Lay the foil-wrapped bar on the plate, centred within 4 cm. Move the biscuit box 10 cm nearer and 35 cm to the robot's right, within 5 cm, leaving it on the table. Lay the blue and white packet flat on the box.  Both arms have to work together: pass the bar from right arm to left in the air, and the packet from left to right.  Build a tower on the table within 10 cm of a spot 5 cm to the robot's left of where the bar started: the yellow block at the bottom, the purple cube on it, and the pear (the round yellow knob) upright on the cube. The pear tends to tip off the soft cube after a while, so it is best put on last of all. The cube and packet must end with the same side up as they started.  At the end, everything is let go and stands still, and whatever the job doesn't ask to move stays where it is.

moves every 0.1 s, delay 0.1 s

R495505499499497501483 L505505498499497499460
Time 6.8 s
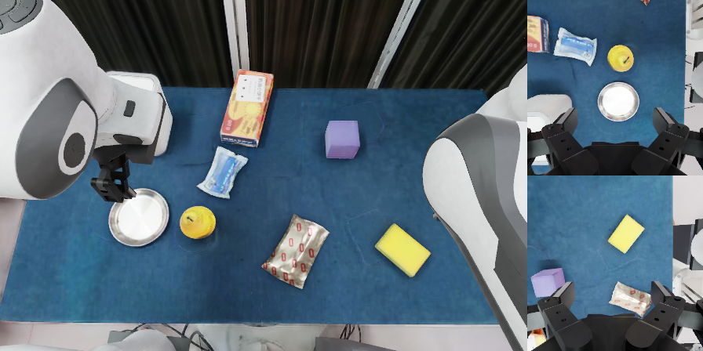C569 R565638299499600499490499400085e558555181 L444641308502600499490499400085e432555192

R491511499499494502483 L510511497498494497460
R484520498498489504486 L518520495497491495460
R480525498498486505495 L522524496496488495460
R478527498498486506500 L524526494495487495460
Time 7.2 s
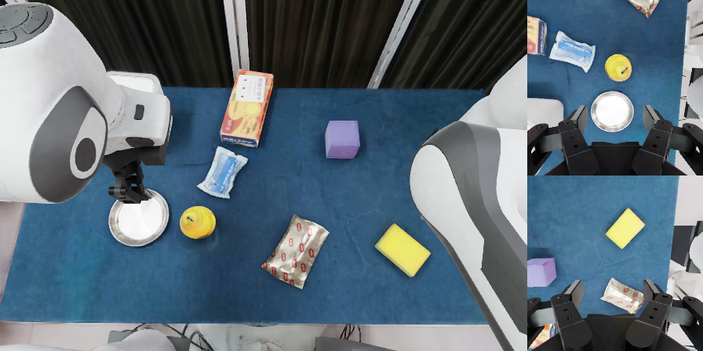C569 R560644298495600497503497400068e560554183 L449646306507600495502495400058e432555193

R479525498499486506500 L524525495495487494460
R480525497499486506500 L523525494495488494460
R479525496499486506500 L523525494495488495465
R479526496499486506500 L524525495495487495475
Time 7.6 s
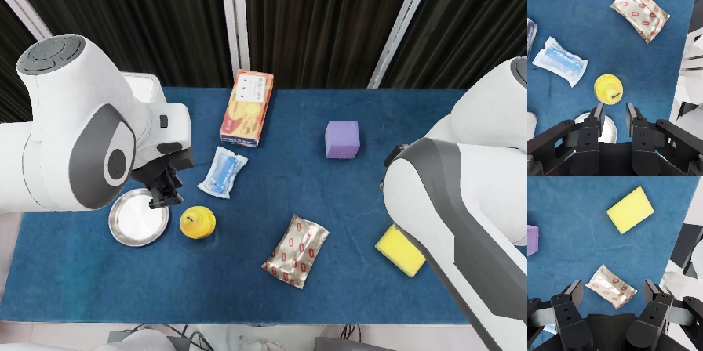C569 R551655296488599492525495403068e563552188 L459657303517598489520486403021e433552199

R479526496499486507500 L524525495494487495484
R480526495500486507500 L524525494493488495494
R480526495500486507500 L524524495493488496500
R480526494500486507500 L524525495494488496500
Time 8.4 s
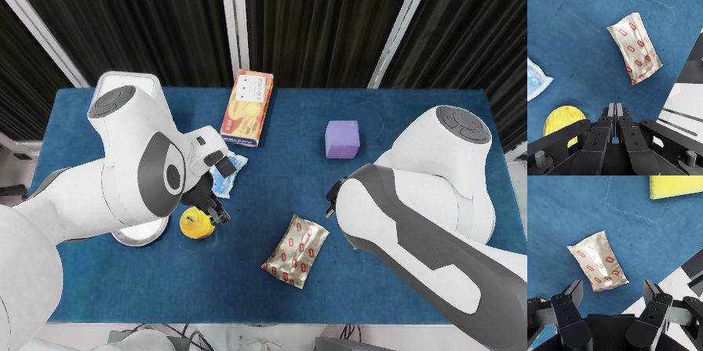C569 R534677290475595483565503424068e567548205 L478678297535591479550462422001e436547220

R482526491501487508500 L524524495492488497499
R481526489502486508500 L524525495492489497499
R482526488502487509500 L524525495492489497499
R484523489502489508500 L522523496492490497499
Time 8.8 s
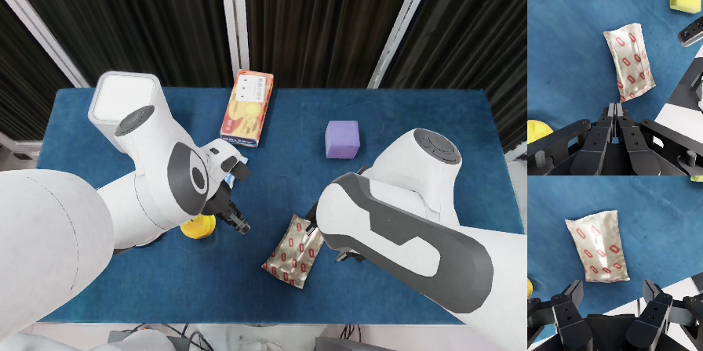C569 R526687285468592478578513439068e566547216 L488688295543586474561451438001e440547233

R487519491502490506500 L518519497493492498499
R489515493502492505500 L515514498494493498499
R494508496501496503500 L509508499497496499499
R497507497501497503500 L507507499498497499499
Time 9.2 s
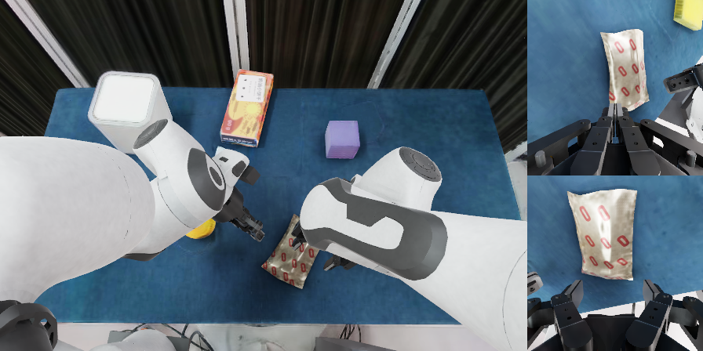C569 R521695281464590475584520451068e562547224 L494695293549582471566443451001e444549244

R496506497501496503500 L508507499498497499499
R494509495501496503500 L508509498497497499499
R496508497501497502500 L507508500498497500499
R496505498 L506506501498497500499
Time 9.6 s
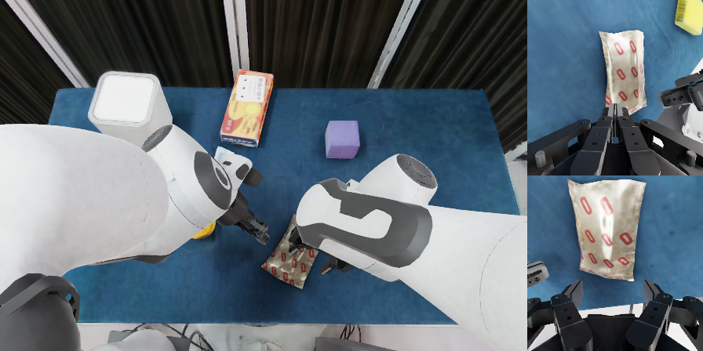C569 R519697279462589474586524456068e560548227 L497698292551580470567441456001e446550248

R497505498501498502500 L506506499498498499499
R497506498501497502500 L506506499498498499499
R497507498500497501500 L505506499498498499499
R498503500 L503503500
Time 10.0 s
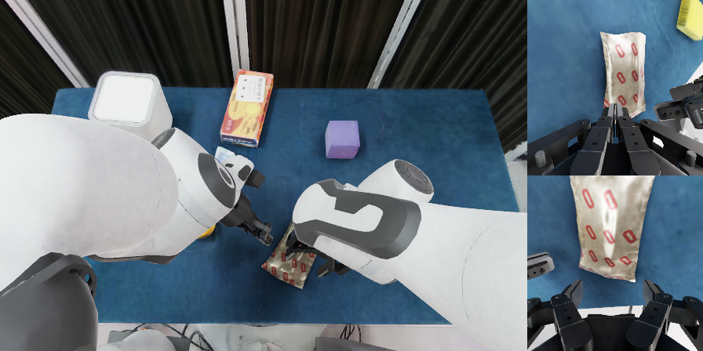C569 R518699278461588474587527459068e558548229 L499700291553579469568439460001e448551251

L502501501
hold
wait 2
R500513498 L502512500
R499525497500501501500 L503524500
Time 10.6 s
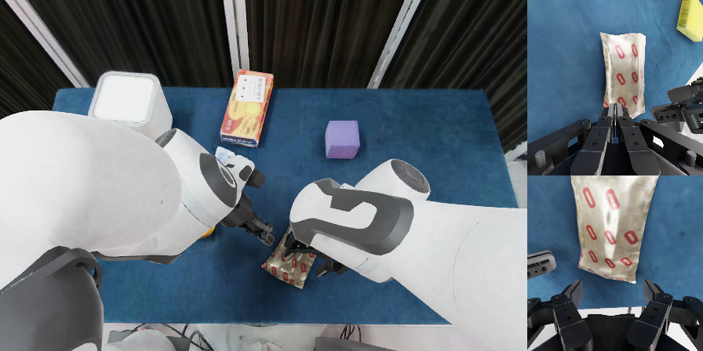C569 R517700278460588473587527459068e556549232 L500701291553579469568438461001e448552253

R499528499 L504526500
R497518503 L504517501
R497507504 L503506501
R499505501 L502505499
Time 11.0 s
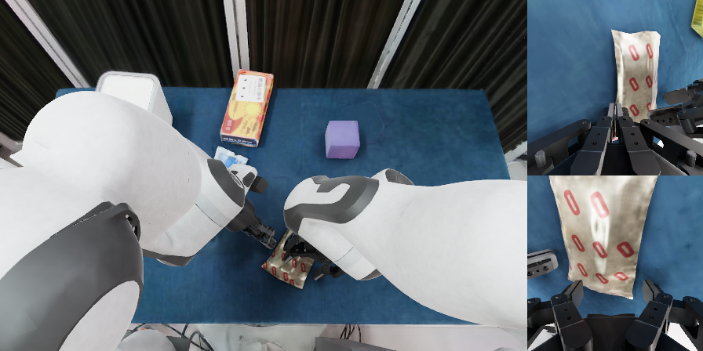C569 R517709277460588473587528459068e548551240 L501709291553579469568438461001e452556261

R499505500 L503505499
R498504502 L504504499
R499503501 L504503498
R499503501 L505503497
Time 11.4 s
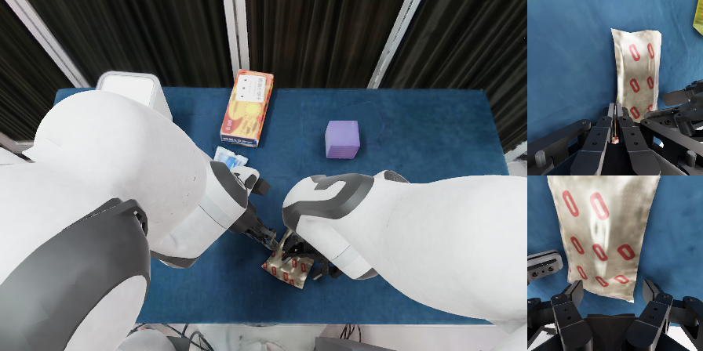C569 R517710277460588473587528459068e547552242 L502711291553579469568438461001e453557262

R498502501 L506502497
R498502501 L506502497
R498502502 L505502498
R497501502 L505502497
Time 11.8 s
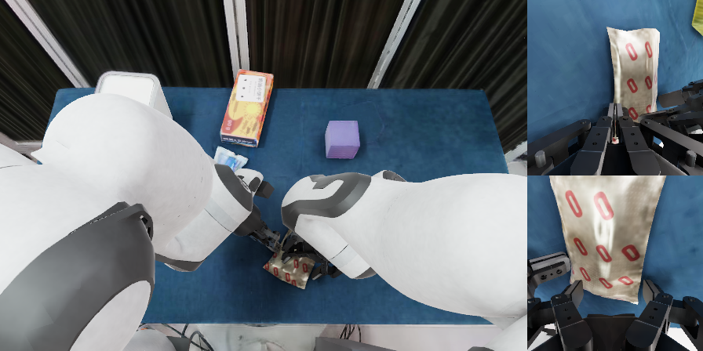C569 R516710277460588473587528459068e547552242 L504711290554579469568438461001e454557262

R496497503503500504500 L504502497
R496492503505500509500 L504501497
R496488503507500514500 L503501498
R497486503507500516500 L502500498
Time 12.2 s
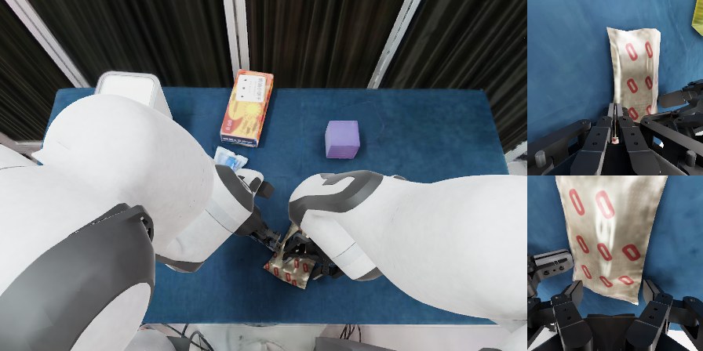C569 R517709277453585477585536460068e548552242 L504711290553579469568438461001e454557262

R496486504508503517500 L501500499
R496486504509505517500 L499499499
R494486504510506518500 L497499500
R493487504510506518500 L496499500
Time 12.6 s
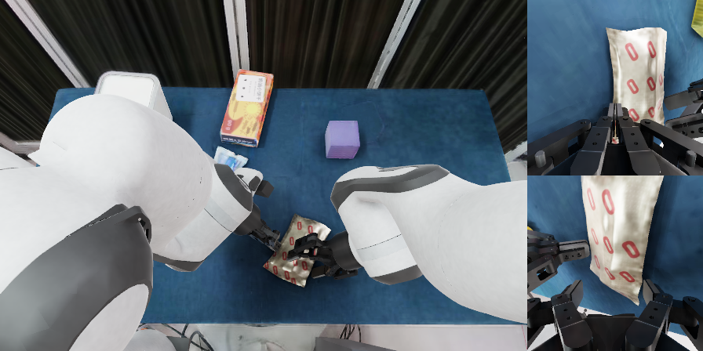C569 R517704278434574489572559462068e554550239 L504710290553579470568439460001e453557262

R491491507506503511500 L496500500
R491496506502501503500 L496500501
R490497506 L496500501
R492498504 L497500501
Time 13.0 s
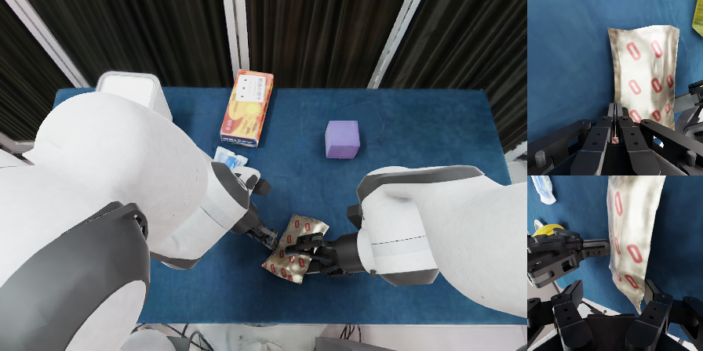C569 R513700280424565497561570464068e556550240 L502710291553579469568438461001e453557262

R495499504
R494499504 L498500500
R493499504
R493500504 L498500500
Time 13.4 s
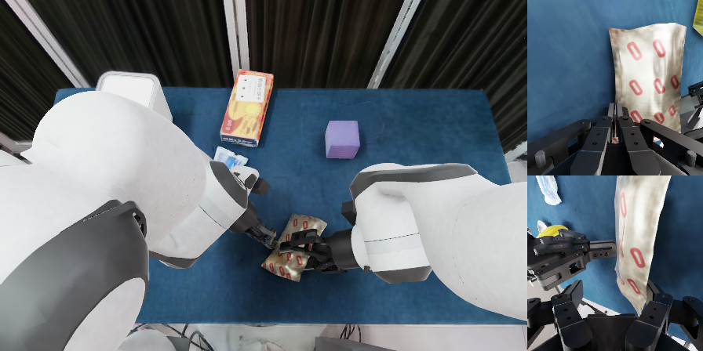C569 R511699282424565498561571464068e555550239 L502710291553579469568438461001e453557262

R496500503
R498501501
hold
hold
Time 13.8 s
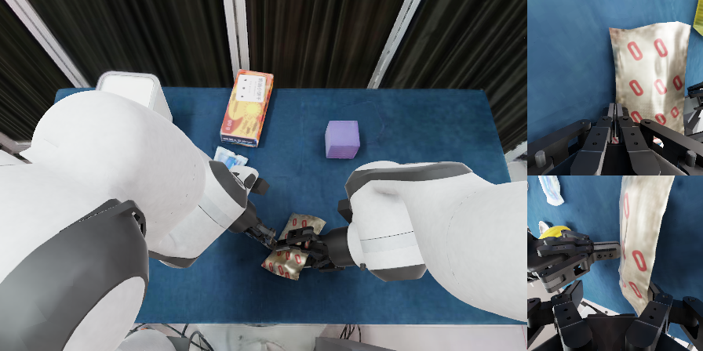C569 R509699283424565498561571464068e555550239 L501710291553579469568438461001e452557262

hold
R500501500500500500460
R500500500500500500460
R500499500500500500460
R500498500500500500460
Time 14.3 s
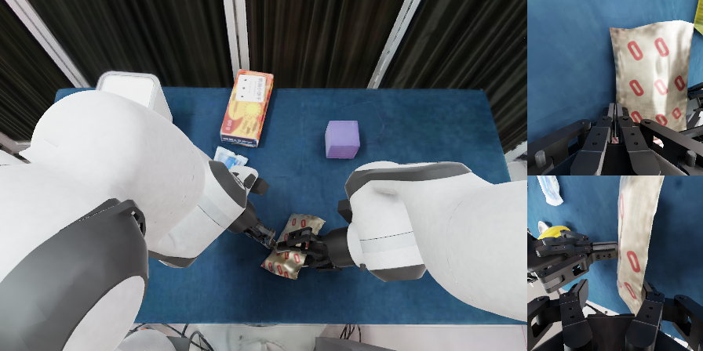C569 R509699282424565498561570464052e555550239 L501710291553579469568438461001e452557262

R500498500500500500460
R500497500500500500461
R500498500500500500470
R499498500500500501479
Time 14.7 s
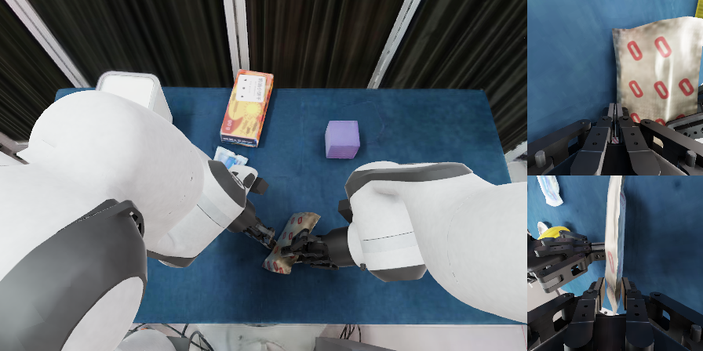C569 R510699282424565498562570464017e555550239 L501710291553579469568438461001e452556262

R498497500500500501488
R498497500500500501488
R498497500500500501488
R498497500
R498497501
R498498501
R498498501
R498498501
R498498501
R498498501
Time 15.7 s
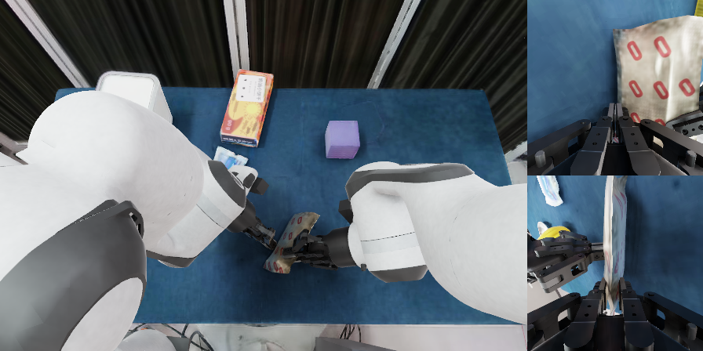C569 R510699282424565498561570463012e555550238 L501710291554579469568438461001e452556261

R498499500
R498499500
R498499500
R498499501
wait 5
R502493501 L498494502500501500540
R505487501 L495487504500501500540
R510476503501497504490 L491475506500500500540
R515471505502495506490 L489468506499499499540
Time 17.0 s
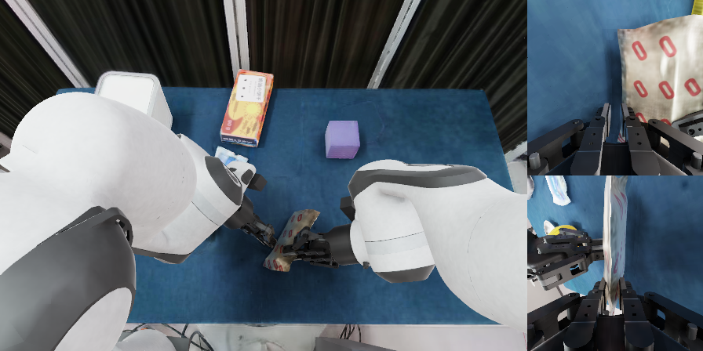C569 R510694283423563497560572465012e558549234 L500706293553579469568438460018e450555259

R515474510503494510490 L494463511498496493540
R512481512503493511490 L498463515496494487533
R508488511503491512490 L503470517496493484524
R508490513504492511490 L507474518496493483515
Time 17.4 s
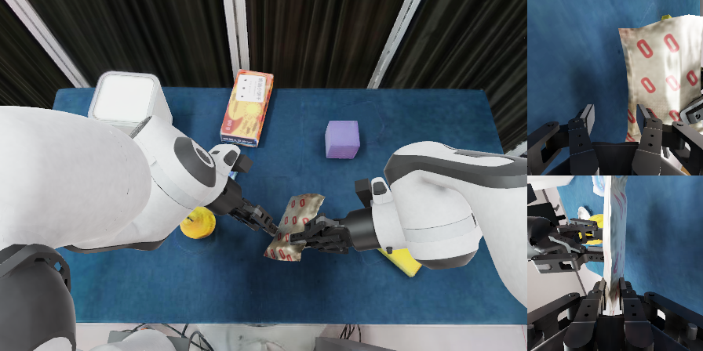C569 R512680287413548492549584475012e564548230 L498692297564570469562429467053e444551250

R508488513505493512490 L509476517496493483507
R508489512505494513490 L507476518495493483500
R508490513504494513490 L503476517495493483500
R508490513505495512490 L500476516495494482500
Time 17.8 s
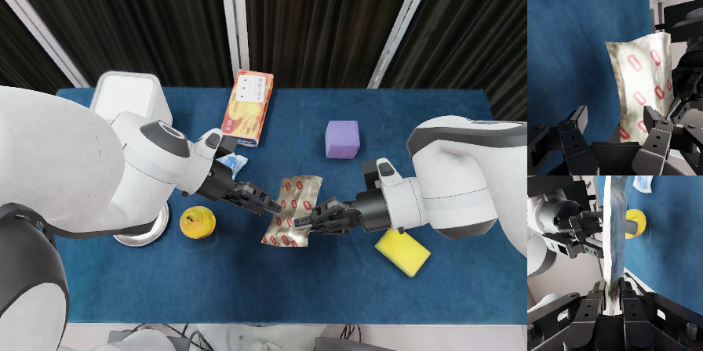C569 R513671293405529485531594486012e562551241 L501681304582550472545413479064e441551254

R507489512505495513490 L496477515494494482500
R507489512505496513490 L493477516494495483500
R508492513505497513490 L489477514494495483500
R506491513506498513490 L486476513494495483500
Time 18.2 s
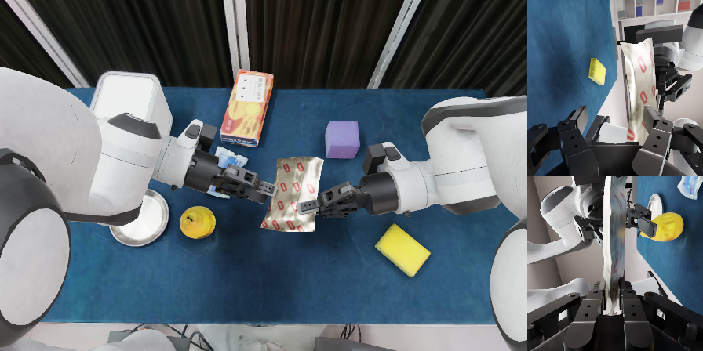C569 R515662298402508480509600496012e560555252 L499671309594524476523403491064e438554261

R504498507503499507490 L492479510494496484500
R503509502 L501481508495497486500
R501512499499501497490 L506489505498499491500
R502510499499501497490 L507496502500499497500
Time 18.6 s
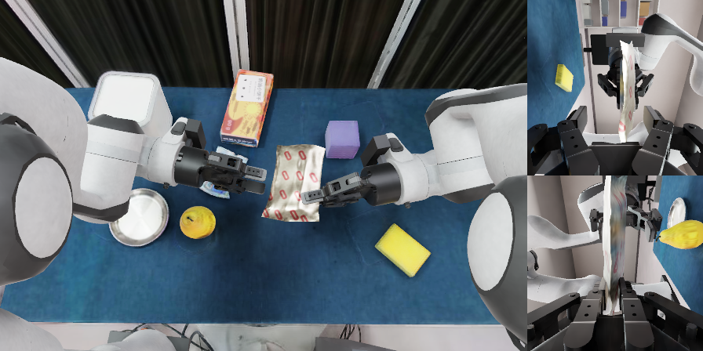C569 R515658301403498478498600500012e560558258 L498663312598501479502400500064e436557267

R502511499500501497490 L508499501
R502510500 L511499500
R501507499 L509499501
R501505500 L506499501
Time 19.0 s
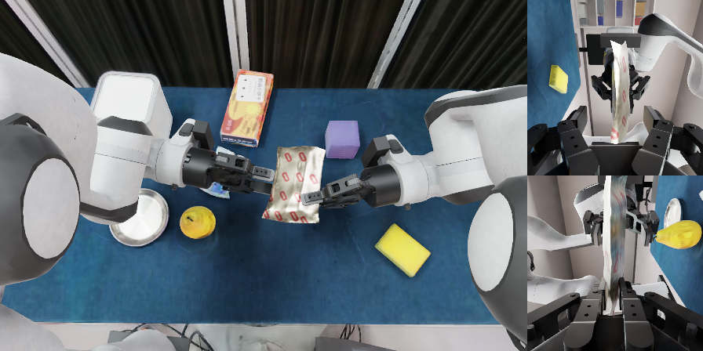C569 R516660301402500478500600500012e560558258 L501663311598500479500400501064e437558268

R501503500 L505499501
L507499500
L507499501
L503499502
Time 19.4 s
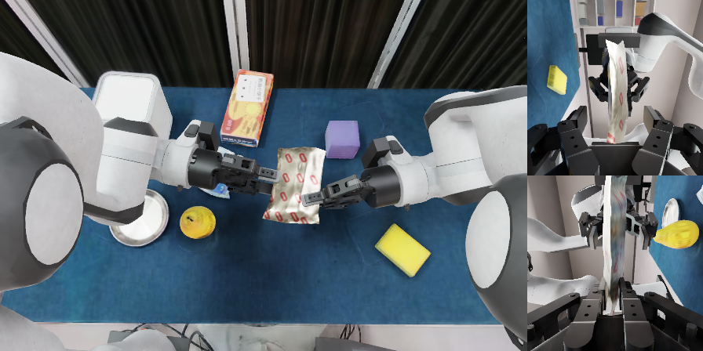C569 R516661301402500479500600500012e560558259 L504663310598500479500400501064e437558268

L500499502
L499499502
L499499502
L499499502
L499499503
L499499502
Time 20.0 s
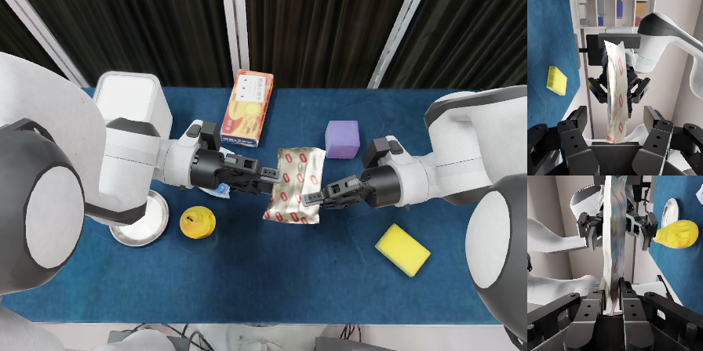C569 R516661301402500479500600500012e560558259 L505662311598500479500400501064e438557267

hold
hold
L500500500500500500460
L500500501500500500460
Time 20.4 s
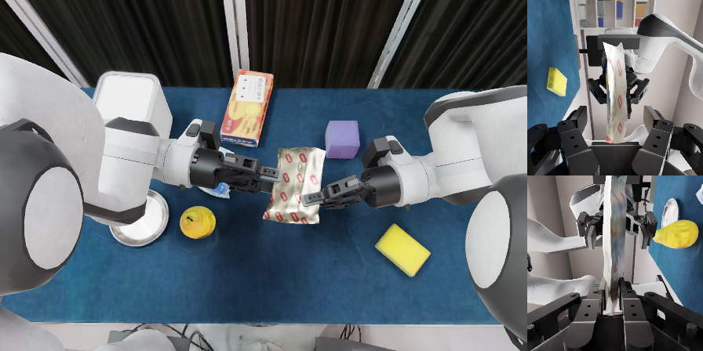C569 R516661301402500479500600500012e560558259 L505662311598500480500400500063e438557267

L501500501500500500460
L501500502500500500460
L501500502500500500460
L501500502500500500467
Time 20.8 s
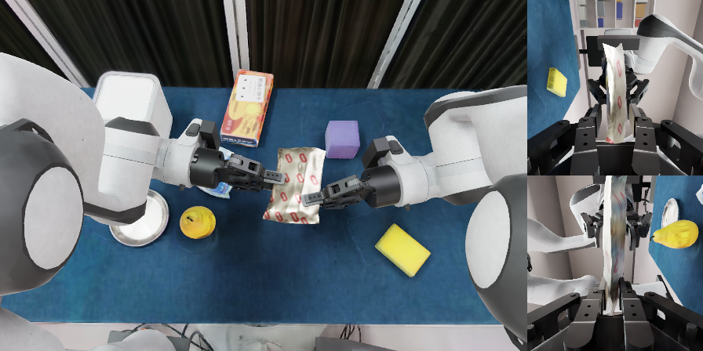C569 R516661301402500479500600500012e560558259 L505662311598500480500400500028e438557267

L502501501500500500477
L502499501500500499486
L502500501500500500491
L502500501500500500491
